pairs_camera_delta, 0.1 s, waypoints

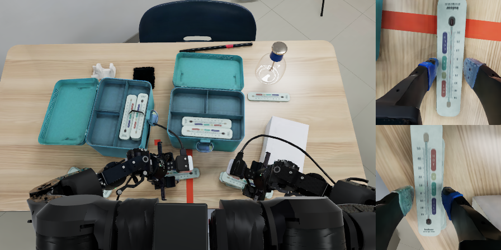R 172 171 842, -24 27 93, 36 -87 34, 30. L -37 151 880, 43 29 86, 11 92 -37, 30. Camera 888, -1 -37 -93

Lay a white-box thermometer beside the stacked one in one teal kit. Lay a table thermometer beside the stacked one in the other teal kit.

R: position x=+0 y=-7 z=-19 rotation rx=-0.1 ry=-0.2 rz=+0.0 grip=-12 | L: position x=+0 y=-2 z=-32 rotation rx=-0.4 ry=-0.3 rz=-0.6 grip=-12
